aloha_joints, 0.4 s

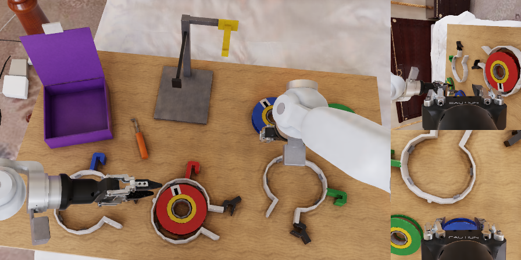R joints 56 69 -116 83 -17 30 -30, 598 -176 157, 25 -3 -97, -7 100 -5, 64. L joints -38 -2 87 -123 24 -32 4, 380 97 285, 31 -85 -43, -11 41 -90, 53. Camera 151 -32 1072, 44 7 -90, 17 -99 0
[-0.661, -0.044, 1.521, -2.146, 0.427, -0.558, 0.071, 0.53, 0.971, 1.210, -2.031, 1.441, -0.294, 0.531, -0.525, 0.63]

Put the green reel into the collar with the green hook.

[-0.661, -0.044, 1.521, -2.146, 0.427, -0.558, 0.071, 0.54, 0.903, 1.221, -2.042, 1.240, -0.135, 0.551, -0.606, 0.64]
